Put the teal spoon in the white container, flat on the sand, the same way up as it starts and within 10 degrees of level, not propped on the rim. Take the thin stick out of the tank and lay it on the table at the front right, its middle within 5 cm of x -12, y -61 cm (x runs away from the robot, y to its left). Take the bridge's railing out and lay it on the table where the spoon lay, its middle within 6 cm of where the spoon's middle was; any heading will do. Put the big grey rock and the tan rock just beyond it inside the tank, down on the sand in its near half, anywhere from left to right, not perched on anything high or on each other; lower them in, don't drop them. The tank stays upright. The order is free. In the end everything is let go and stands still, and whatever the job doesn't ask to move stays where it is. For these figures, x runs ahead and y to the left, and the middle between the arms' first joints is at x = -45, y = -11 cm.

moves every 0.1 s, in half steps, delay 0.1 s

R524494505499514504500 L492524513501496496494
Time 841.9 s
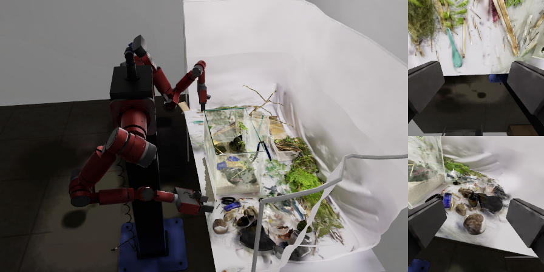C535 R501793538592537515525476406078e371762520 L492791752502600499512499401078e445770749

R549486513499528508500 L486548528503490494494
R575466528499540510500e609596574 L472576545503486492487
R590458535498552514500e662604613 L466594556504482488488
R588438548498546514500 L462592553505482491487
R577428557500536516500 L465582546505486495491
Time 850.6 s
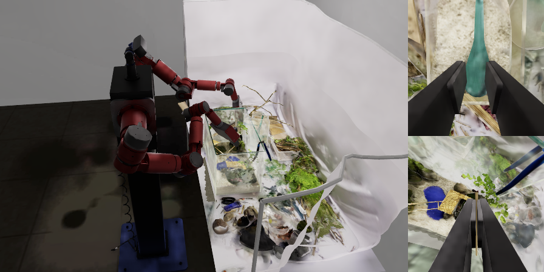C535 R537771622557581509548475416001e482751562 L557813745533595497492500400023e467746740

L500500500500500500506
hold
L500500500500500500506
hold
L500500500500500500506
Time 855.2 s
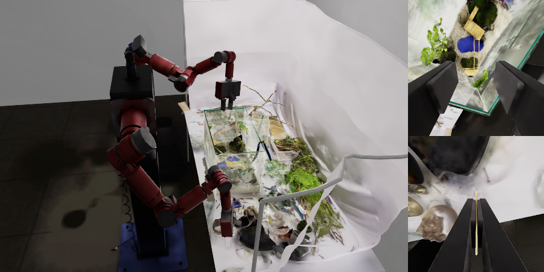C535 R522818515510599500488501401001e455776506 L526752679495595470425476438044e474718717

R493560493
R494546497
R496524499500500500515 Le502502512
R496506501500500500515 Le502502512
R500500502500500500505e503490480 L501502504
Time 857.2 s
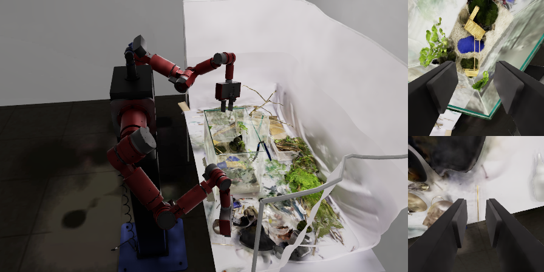C535 R520812515509600500483502401024e456773500 L526755677495595470425477438044e474721718

R476498545514526502516 L490590468
R475498549516526502522 L489602466
R473498551518528502517 L489610464
R476498545516524502516 L487610466
R481498538512520502512 L486608470e484550502
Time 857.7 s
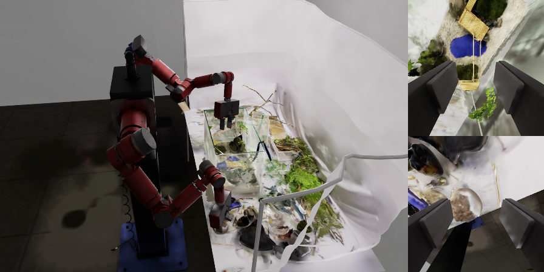C535 R515811525508599511461513409060e453777505 L525777670496595470426477437044e471735715

R486498526508514501507 L487594474e487536506
R492500517506506501500 L490580484
R495500507 L493554489
L495534493
L497516495
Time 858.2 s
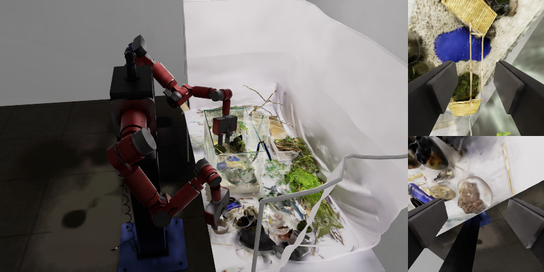C535 R511811531509598517452519415075e451779509 L523800664495595470426476438044e467744715

L498504498
hold
hold
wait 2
R503520505 L497522492
R507542507 L496544485
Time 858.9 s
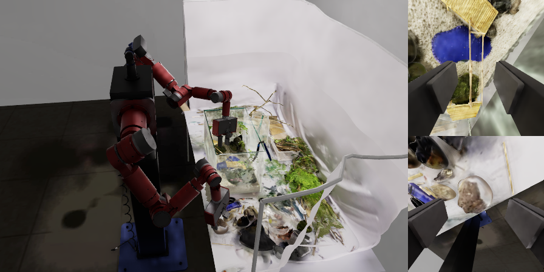C535 R511811531509598517452519415075e451779509 L522802663495595470425476438044e467744714

R503544506 L494556483
R501536506 L495560481
R501534506 L494548485
R501534506 L493534489
R501532506 L497516494500500500495
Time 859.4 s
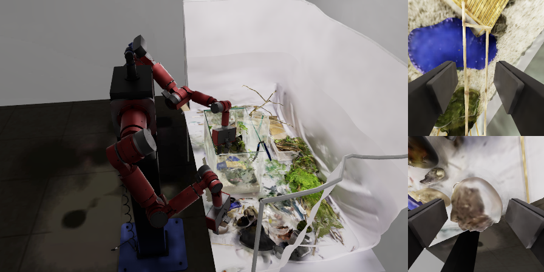C535 R513822533509598517451519415075e447781510 L521816659495595470425476438044e466745711

R499530506 L498504498500500500495e505500511
R500518502500498500495 L500500500500500500492e506498515
R498504500500498500495 L503502506500500500492
R500500500500500500492 L502500502500500500492
R500500500500500500492 L500500502500500500492
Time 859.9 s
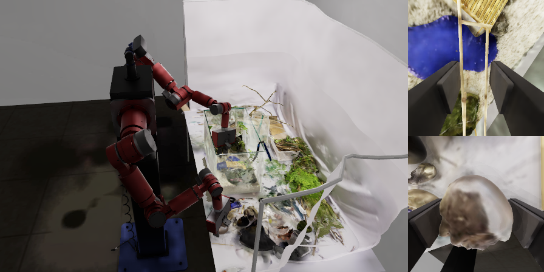C535 R513826534509598517452519414071e445781510 L521817658495595470425476438033e466744712

R500500500500500500492 L500500500500500500492
R500500500500500500492 L500502502500500500492
R500500500500500500492 L506470503500500500492
R500500500500500500495 L513438506500500500506
R500470500500500500495 L519426507
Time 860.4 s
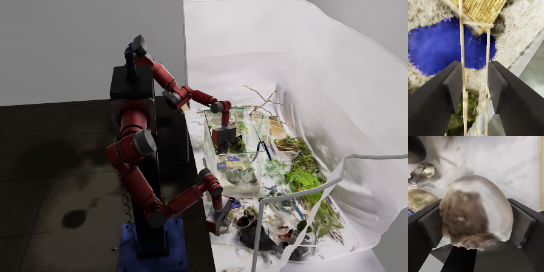C535 R513826534509598517452519414062e446781510 L522813659494595470425476438028e467743713

R500440500500500500506 L519426507e520460515
R504430501 L512458504e514472514
R506428501 L507488505
R506458501
R506488501
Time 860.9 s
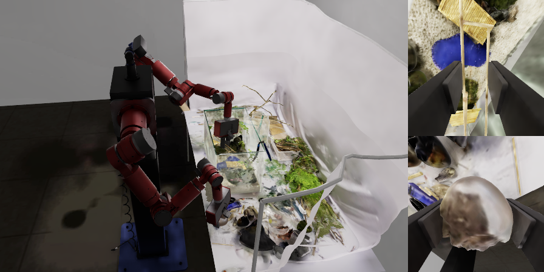C535 R513812534509598517452519414062e452779510 L524802660495595470425476438028e470737715

hold
hold
R505474509497496495500 L501474504
R510448517493492491500 L505446509
R520418531492486485500 L510414516499502496500
R525396538491484481500 L511390520
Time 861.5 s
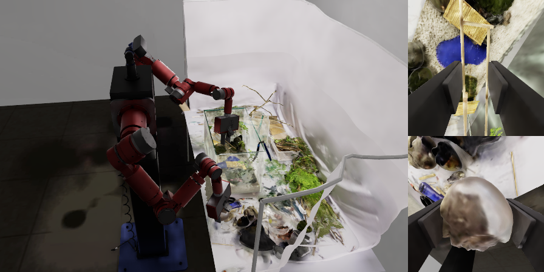C535 R514804536513598514457518412062e457777512 L525793661495595470425476438028e471734716

R529384542489482478500 L513380522497502495500
R530380545489482478500 L515374520497502495500
R533384555489482476500 L511378534497502495500
R536388563489480476500 L508380547
R535398580492474473500 L497408580499502496500
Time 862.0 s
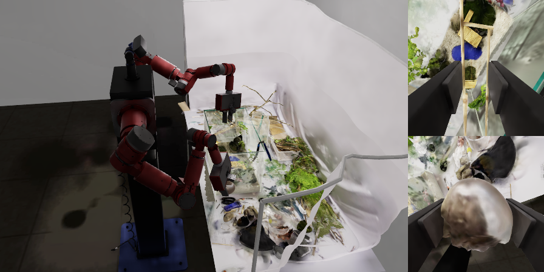C535 R521774548529595506475514404062e477766523 L527762668496594467423476441028e475723722

R536410594494470469500 L488436603501502494500
R532428605494470469500 L480472618503500496500
R531440611496470471500 L475496624503500496500e491550565
R520456620497476477500 L472506627503502496500e485554563
R511468625498482484500 L471508623
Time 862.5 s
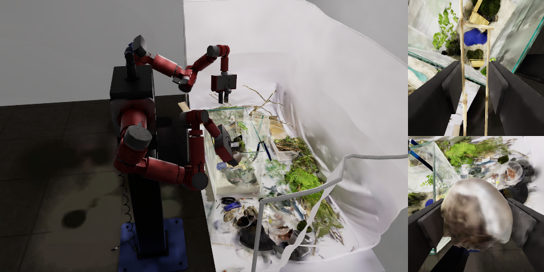C535 R530754575551585512504512401062e488754537 L521750697499595469421480443028e474726738

R500484629499488492500e491486592 L471520625502500498500
R492496628501492496500e480492600 L469530625503500496500
R482508633502492498500 L466546616502506498500
R482514631502494498500 L464560612504510499500
R479536620501492506500 L464576602504514499500
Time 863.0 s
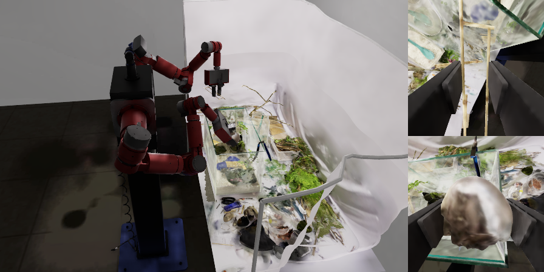C535 R530753609556581517513512402062e485750558 L513758729500596471417484446028e467738757

R477558608500492514500e458506567 L463586592504516499500
R474584589498492528500e458510559 L462596586504516501500
R466604574497488540500 L463600580506516501500
R470610558497490540500 L461602579506514501500
R469614548497492540500 L461600579504516501500
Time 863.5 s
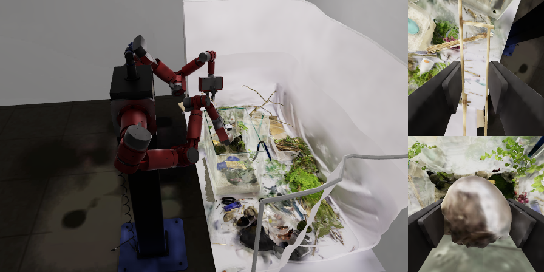C535 R523773634534592521518515403062e477750571 L504782752498597475409487460028e451751772

R470618538495492536500 L461602577504516501500
R471620532496494530500 L459604575506514501500
R473618521497498524500 L464610556504510503500
R474616513498500518500 L469620538
R479594505498500512500 L475606521
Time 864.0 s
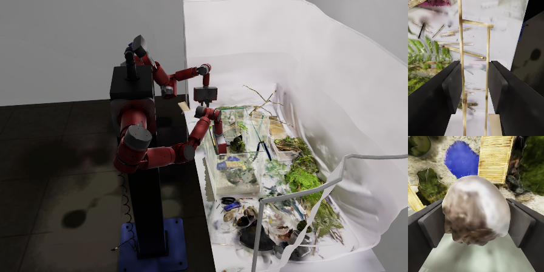C535 R516805643506598520518518403062e473750577 L495810769496597478405489472028e435760780

R484576502497498508500 L481588509
R492556501 L490564503
R496544499 L494550499
R498524500500500500514 L496526499500500500514
R496506499500500500510e507500491 L498506500500500500514
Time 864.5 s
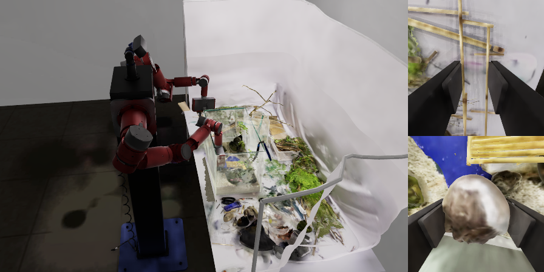C535 R514821643502598519518518403066e469751579 L492828771495597478405488472032e430765779

Re509498491 L500500500500500500505
R505502495
hold
hold
hold
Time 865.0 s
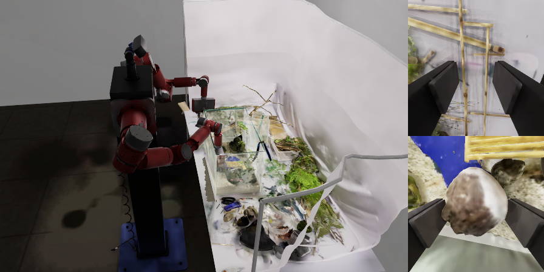C535 R514822643502598519518518403072e470751578 L492829771495597478405488472042e430765779

hold
hold
hold
R506470501501500496500 L500474500
R510442501501500494500 L500450500
R516412502501500490500 L506430503500500498506
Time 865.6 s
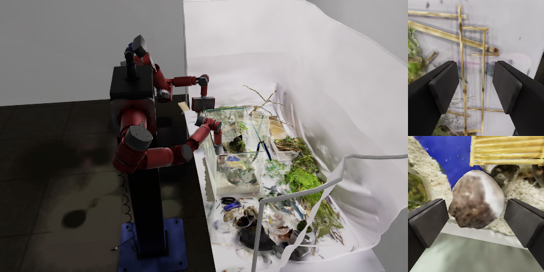C535 R514817643503598519518518403072e471751577 L492825771494597478405488472042e430764779

R520388503502500488500 L512416504500500498506
R525380491504502482500 L518420504500500500517
R529376480503504476500 L522428503500500500516
R527382463502508470500 L520440503500500498514
R529382451503510466500 L518448502500500498511
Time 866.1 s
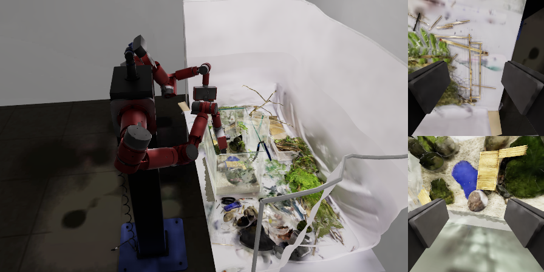C535 R520787640520596519519516403072e477748573 L495806772494597478405488472067e436758782

R528390443505508464500 L512464502500500498507
R529392439503508464500 L508478501
R523408418502510470500 L504490501
R520420402504512474500 L502496500
R513452389503516490500e502522472
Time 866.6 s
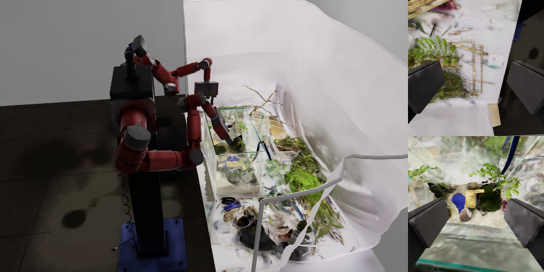C535 R526759621550585518515512402072e483748564 L497799772495597478405489472077e439755782

R507472378501516504500e497524475
R499490377503514508500
R501496373503516506500
R501508373503516506500
R499516373503516506500
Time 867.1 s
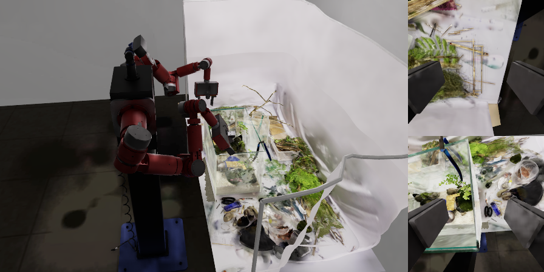C535 R527753588550586512500514401072e484754553 L497799772495597478405489472077e439755782

R498544381502520512500e485540447
R497568393502522518500e473546450
R491596418500522528500
R490614438501522535500
R488626456501522535500
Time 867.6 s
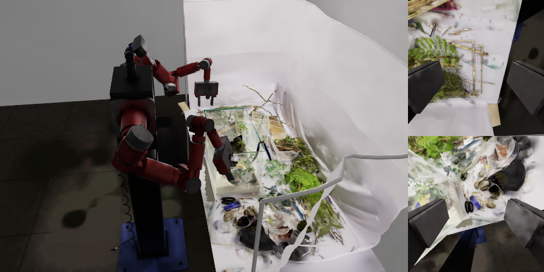C535 R527770561536593505479513403072e479764539 L497799772495597478405489472077e439755782

R488630468500522532500
R488628472500520532495
R486626472500520532495
R487606476500518526500
R490586483501514520500
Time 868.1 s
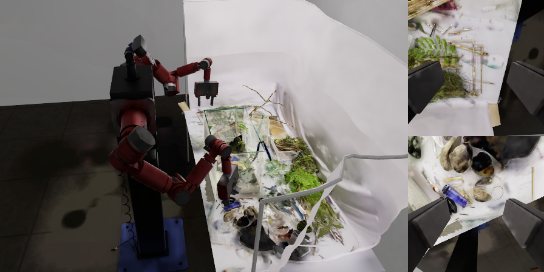C535 R525800554511599502460506408068e469773533 L497799772495597478405489472077e439755782

R493554489500508514500
R495532491499504508500
R499514496
R498504498
hold
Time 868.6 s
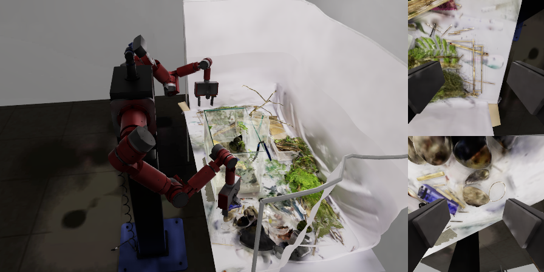C535 R523814551500600502454502411068e467775532 L497799772495597478405489472077e439755782

hold
R498522502
R495544503500502502500
R492544501
R494538501
R498536500
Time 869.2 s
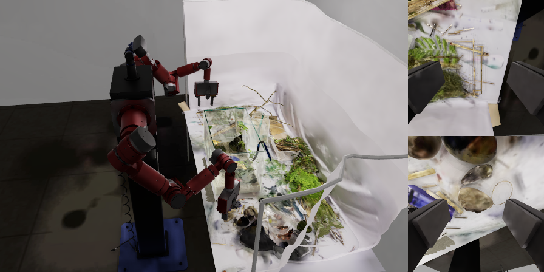C535 R523821551500600502453501412068e464777531 L497799772495597478405489472077e439755782

R498534500
R498530500
R498526500
R498514500498500500460
R498504500498500500460
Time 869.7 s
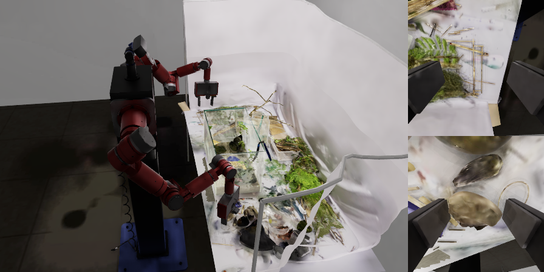C535 R523829551500600501453501412060e462778531 L497799772495597478405489472077e439755782

R500500500500502500460
R500500500500502500460
R500470502500500500460
R500440502500500500460
R504430501
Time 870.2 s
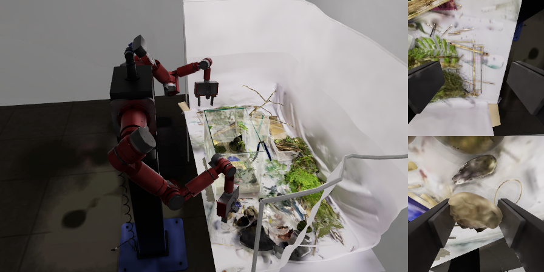C535 R522825551499600500453500412050e463777531 L497799772495597478405489472077e439755782

R504430501
R504460503
R506490503
hold
hold
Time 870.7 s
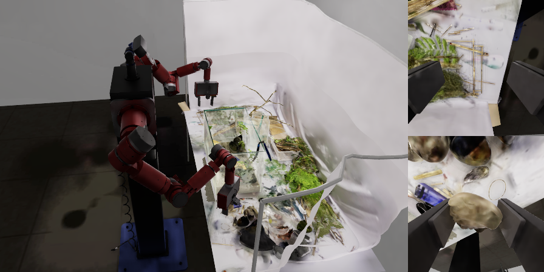C535 R522814551500600501453500412050e467775532 L497799772495597478405489472077e439755782

hold
R502472500501496494490
R504446503502492488490
R505416505500488482490
R507394505499484478490
R511382508502480474490
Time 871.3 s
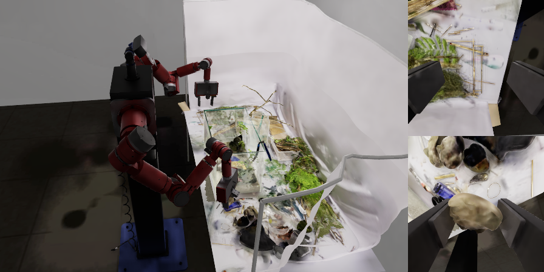C535 R523800552509600501459505409050e469773533 L497799772495597478405489472077e439755782

R511378510502480472490
R513376520500480472490
R516378530500480472490
R523388554498474469490
R528400577496466467490
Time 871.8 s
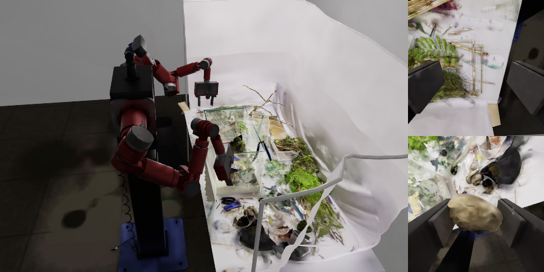C535 R525772555530595504477512403050e479765537 L497799772495597478405489472077e439754782

R525420594494464467490
R524436606492466469490
R513458613495478481490
R506472620497486492490
R497488623499490496490
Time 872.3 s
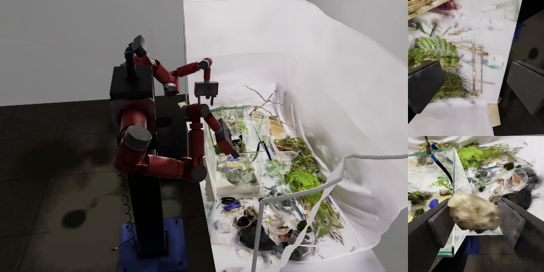C535 R531752584552584513509509401050e485754549 L497799772495597478405489472077e439754782

R491498626500494498490e474484585
R482522619500494502490e463498580
R472544615499492504490
R470574571485498524490
R465600536469504546490
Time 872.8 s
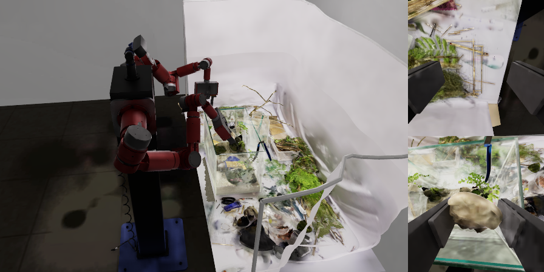C535 R528758614549586513514507401050e480751567 L497799772495597478405489472077e439754782

R466608513467504546490
R464614497470502544490
R469618494477502537490
R473618494481504532490
R475616494489502525490
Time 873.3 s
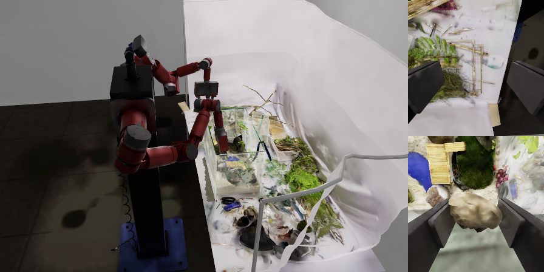C535 R520785617515598490513488402050e476747575 L497799772495597478405489472077e439754782

R478610495493502519490
R484592496496502514490
R490570497497500508490
R494554497
R496542497
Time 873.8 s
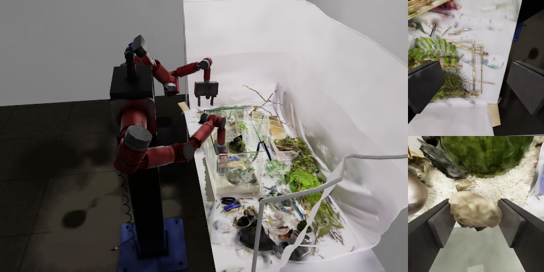C535 R516813616498599484513484402050e472749577 L497799772495597478405489472077e439754782

R496522499500500500514
R498506500500500500510
R500500500500500500506e509498491
Re509498491
R505500495
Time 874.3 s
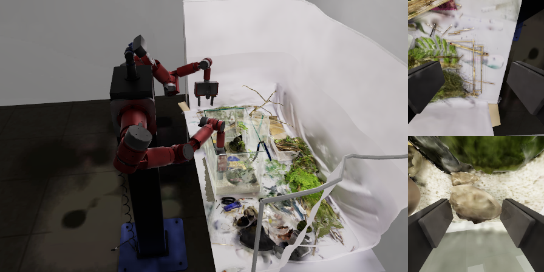C535 R515817616498599484514484402061e472750577 L497799772495597478405489472077e439754782

hold
hold
hold
hold
hold
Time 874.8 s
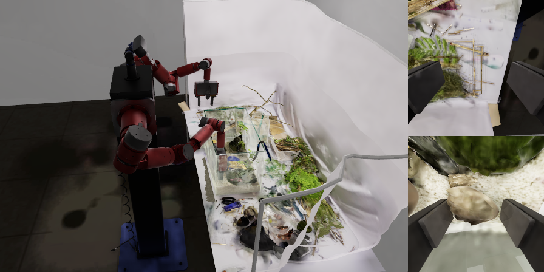C535 R515817616498599484514484402061e472750577 L497799772495597478405489472077e439754782

R504470501501500496500
R508440501501500494500
R516408502503500490500
R520382503504500486500
R525374506511500477500
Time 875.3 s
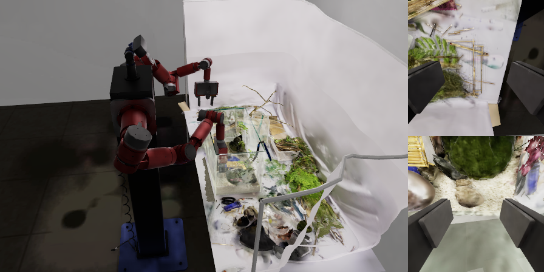C535 R516805616502599484513484402061e475749575 L497799772495597478405489472077e439754782

R529370508517498468500
R533374509526496461510
R537372509532496456510
R533390507530498460509
R527404506525498465506
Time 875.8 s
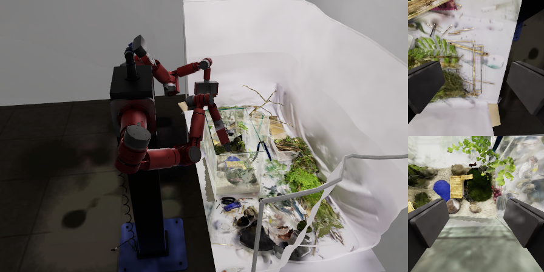C535 R525768618536593505512501401073e480747569 L497799772495597478405489472077e439754782

R518434502515498476500
R512460502510498485500
R506482501505498493500
R502496500e495504505
Re493504507
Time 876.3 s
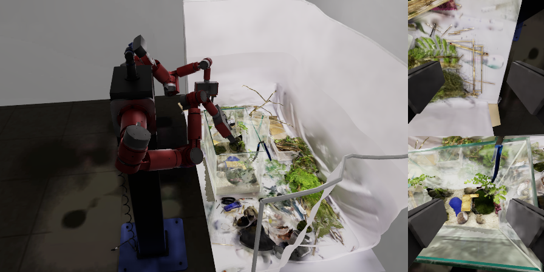C535 R529755618551584516514510402076e482747567 L497799772495597478405489472077e439754782

hold
hold
hold
hold
hold
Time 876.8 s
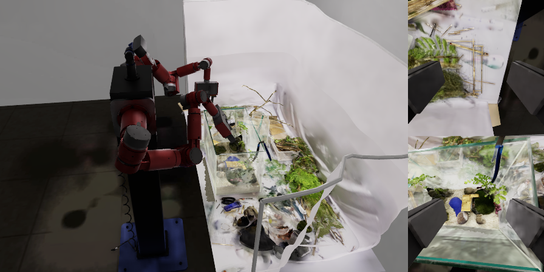C535 R529755619551584516514510402076e481748567 L497799772495597478405489472077e439754782

hold
hold
hold
hold
hold
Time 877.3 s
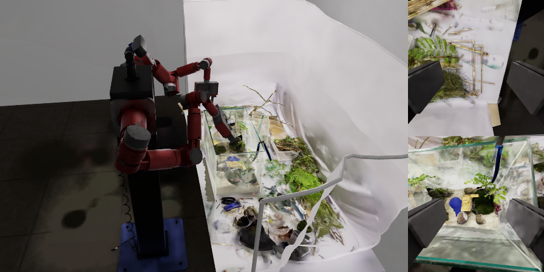C535 R529755619551584516515510402076e481748567 L497799772495597478405489472077e439754782

hold
hold
hold
hold
hold
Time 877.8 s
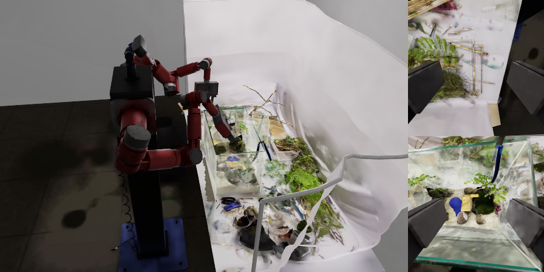C535 R529755619551584516515510402076e481748567 L497799772495597478405489472077e439754782

done
